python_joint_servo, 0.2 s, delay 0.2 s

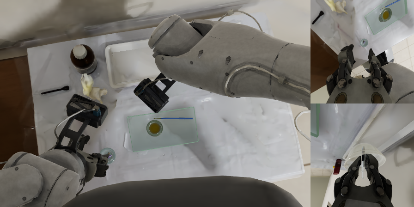R joints 11 -84 -41 -72 -54 -43 27, 490 -55 47, 24 -3 -97, 68 72 14, 11. L joints 50 -36 -24 -135 36 47 -67, 274 126 105, 28 -19 -94, -40 -91 7, 40. Camera 184 5 997, 21 -1 -98, -3 -100 0
right.servo_j([0.190, -1.465, -0.722, -1.250, -0.950, -0.756, 0.477])
right.gripper.move(0.011)
left.servo_j([0.877, -0.622, -0.419, -2.351, 0.630, 0.828, -1.177])
left.gripper.move(0.040)

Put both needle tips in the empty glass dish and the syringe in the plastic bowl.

right.servo_j([0.232, -1.492, -0.783, -1.248, -0.920, -0.731, 0.432])
right.gripper.move(0.026)
left.servo_j([0.759, -0.638, -0.442, -2.357, 0.599, 0.844, -1.333])
left.gripper.move(0.060)
